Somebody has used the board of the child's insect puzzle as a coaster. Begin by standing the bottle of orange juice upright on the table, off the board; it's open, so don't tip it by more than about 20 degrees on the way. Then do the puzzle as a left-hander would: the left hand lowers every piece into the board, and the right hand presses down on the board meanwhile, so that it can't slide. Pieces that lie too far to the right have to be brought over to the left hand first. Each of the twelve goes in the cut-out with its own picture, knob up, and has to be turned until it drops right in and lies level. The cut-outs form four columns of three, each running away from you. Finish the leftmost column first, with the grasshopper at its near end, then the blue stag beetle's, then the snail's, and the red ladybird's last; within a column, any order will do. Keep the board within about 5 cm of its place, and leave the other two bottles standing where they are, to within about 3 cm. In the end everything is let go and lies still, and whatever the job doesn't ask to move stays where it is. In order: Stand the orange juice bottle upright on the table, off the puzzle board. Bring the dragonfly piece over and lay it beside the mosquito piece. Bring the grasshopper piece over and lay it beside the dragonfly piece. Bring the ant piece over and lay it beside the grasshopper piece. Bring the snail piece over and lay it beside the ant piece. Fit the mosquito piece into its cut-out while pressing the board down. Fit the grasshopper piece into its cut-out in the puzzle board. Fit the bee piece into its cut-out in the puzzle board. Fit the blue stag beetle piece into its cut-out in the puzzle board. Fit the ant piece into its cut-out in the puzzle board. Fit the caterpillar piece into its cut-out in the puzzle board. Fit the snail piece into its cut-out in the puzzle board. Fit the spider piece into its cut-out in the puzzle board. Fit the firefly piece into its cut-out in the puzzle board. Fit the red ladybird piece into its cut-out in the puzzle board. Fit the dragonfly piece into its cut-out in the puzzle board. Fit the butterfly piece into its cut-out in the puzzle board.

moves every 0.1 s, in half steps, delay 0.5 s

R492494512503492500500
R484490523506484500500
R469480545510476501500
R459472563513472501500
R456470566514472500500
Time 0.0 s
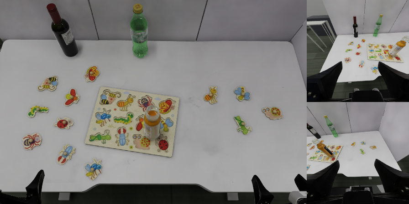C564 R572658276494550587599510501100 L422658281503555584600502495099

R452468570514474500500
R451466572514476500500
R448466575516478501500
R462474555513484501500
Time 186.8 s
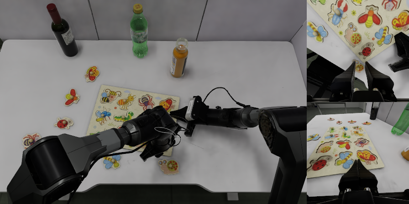C564 R516713340416547526530500595000 L507703304505600498577498564026

R507514496497502494500 L501498493503510506500
R507514496497502494500 L498500496503508506500
R507516496497500494500 L500504497503508506500
R507516496497500494500 L501504499503506506500
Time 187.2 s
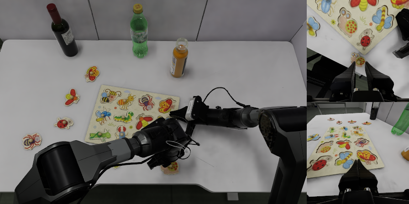C564 R516713340416547526530500595000 L513705298504600498584498555026

R507514496497500494500 L501504499504506504500
R507514496497502494500 L503502500504506504500
R507514496497502494500 L502498504504506504500
R507514496497502494500 L499496504504504504500
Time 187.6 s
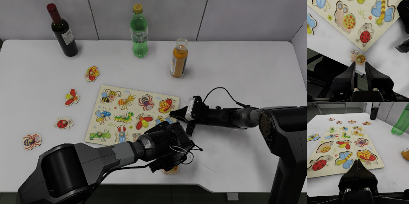C564 R516713340416547526530500595000 L514706295503600497586499551026

R507516496497500494500 L497492506
R507516496497500494500 L496488507
R507514496497500494500 L496488507
R507514496497502494500 L496490507
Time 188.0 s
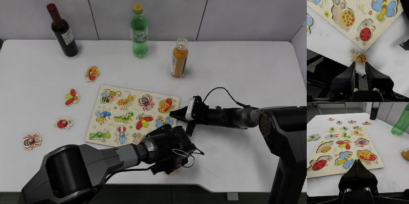C564 R516713340416547526530500595000 L515708294502600497587500549026

R507514496497502494500 L497490506
R507514496497502494500 L497492503
R507514496497500494500 L494494500
R507516496497500494500 L496496499
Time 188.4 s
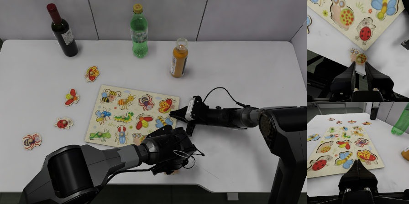C564 R516713340416547526530500595000 L515709294501600498587500549026

R507514496497500494500 L499496499
R507514496497502494500
R507514496497502494500
R507514496497502494500
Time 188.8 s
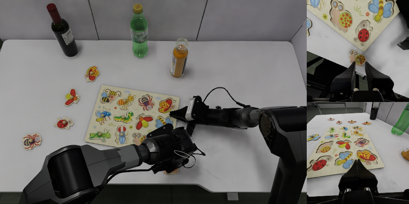C564 R516713340416547526530500595000 L515708295501600499588500547026

R507514496497500494500
R507516496497500494500
R507514496497500494500
R507514496497502494500
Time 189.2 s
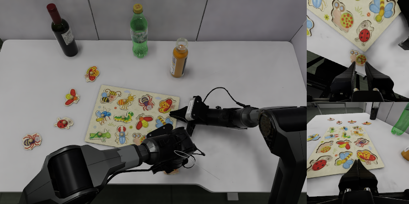C564 R516713340416547526530500595000 L515708295500600499588501547026

R507514496497502494500
R507514496497502494500 L497516497
R507516496497500494500 L496532496500496500500
R507516496497500494500 L497542497
R507514496497500494500 L499548499
R507514496497502494500 L499544499
R507514496497502494500 L496538499
R507514496497502494500 L494528497
R507516496497500494500 L494522497
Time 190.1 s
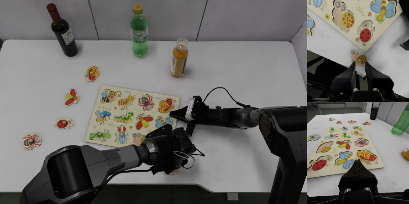C564 R516713340416547526530500595000 L515709295500600499588500548026

R507516496497500494500 L494520497
R507514496497500494500 L494518497
R507514496497502494500 L494518497497500503493
R507514496497502494500 L496516499499500501493
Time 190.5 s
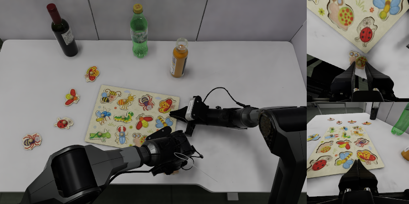C564 R516713340416547526530500595000 L515713295501600500587499549026

R507514496497502494500 L497510500499500501476
R507514496497500494500 L497504500500500500479
R507516496497500494500 L497486500500500500490
R507516496497500494500 L497470500500500500490
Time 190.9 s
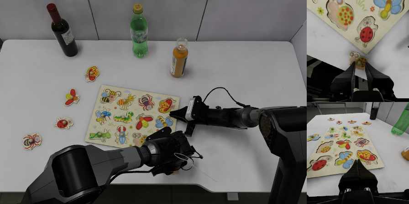C564 R516713340416547526530500595000 L515713294501600500587500549025

R507514496497502494500 L492442503499502501490
R507514496497502494500 L489414509499504501490
R507516496497502494500 L471420528497512503490
R507516496497500494500 L450438544496518504490
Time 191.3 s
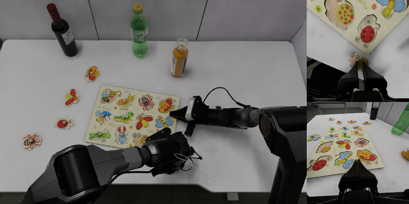C564 R516713340416547526530500595000 L515715294501600499587500549011

R507516496497500494500 L440460551494520506490
R507514496497500494500 L435474554494522506490
R507514496497502494500 L430484550492522506490
R507514496497502494500 L432488548490522507490
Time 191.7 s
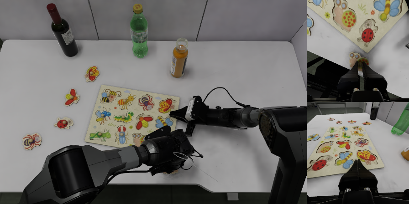C564 R516713340416547526530500595000 L513709295499600499588502547011

R507514496497502494500 L453488532493516504490
R507516496497500494500 L462498525493512502490
R507516496497500494500 L471506519494510500490
R507514496497500494500 L471510519494510500490
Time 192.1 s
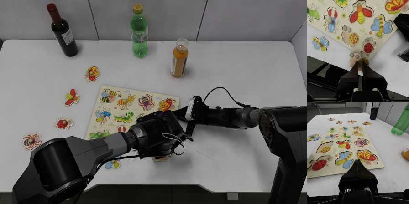C564 R516713340416547526530500595000 L504704303495600497592506538011

R507514496497502494500 L476512519494508500490
R507514496497502494500 L485510513496506499490
R507514496497502494500 L493512510
R507516496497500494500 L499512507
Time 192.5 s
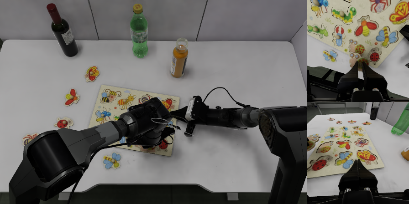C564 R516713340416547526530500595000 L496704309491599494595510529011

R507516496497500494500 L502514507
R507514496497500494500 L502514507
R507514496497502494500 L502514507
R507514496497502494500 L502512507
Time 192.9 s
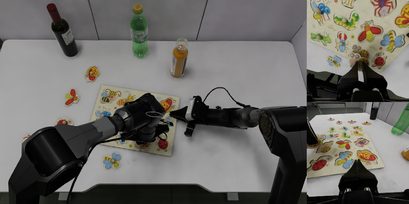C564 R516713340416547526530500595000 L492706312490599492596512524011

R507514496497502494500 L500510506
R507516496497500494500 L502506504
R507516496497500494500
R507514496497500494500
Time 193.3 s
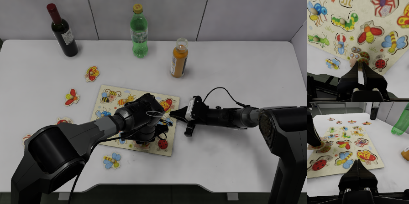C564 R516713340416547526530500595000 L492709313490599492597512523011

R507514496497502494500
R507514496497502494500
R507516496497502494500
R507516496497500494500
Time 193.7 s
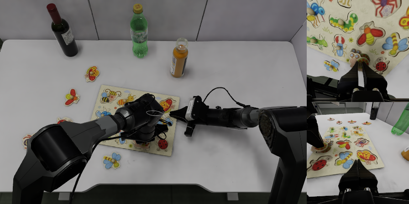C564 R516713340416547526530500595000 L492711314490599492597512523011

R507516496497500494500
R507514496497500494500
R507514496497502494500
R507514496497502494500
R507514496497502494500
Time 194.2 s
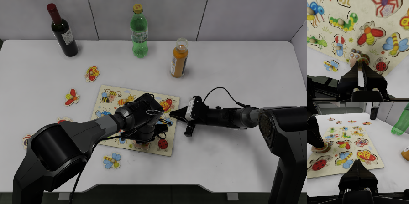C564 R516713340416547526530500595000 L492711314491599491597511524011

R507514496497500494500
R507516496497500494500 L499504501
R507516496497500494500 L496510502
R507514496497502494500 L493516502499500501490
R507514496497502494500 L489520500
R507516496497502494500 L490518499
R507516496497500494500 L494514497
R507514496497500494500 L497510497
R507514496497500494500 L497508497
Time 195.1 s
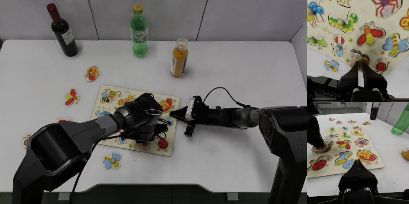C564 R516713340416547526530500595000 L492711314491599491597511524011

R507514496497502494500 L499506499
R507514496497502494500 L500506500
R507514496497502494500 L500508500
R507516496497500494500 L500508500
